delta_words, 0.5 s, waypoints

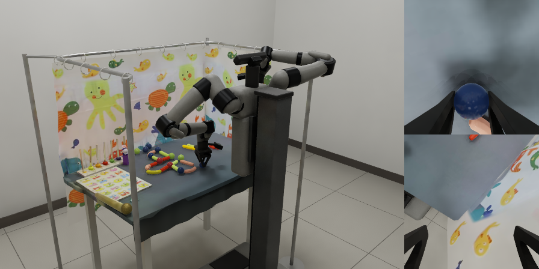R 276 461 1879, -19 96 22, 18 -18 97, 89. L 4 796 1726, 0 100 0, 35 0 -94, 34. Camera 821, 0 34 94, 100 0 0

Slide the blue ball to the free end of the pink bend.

L left 18 up 7 away 9 tipaway 0 close 8
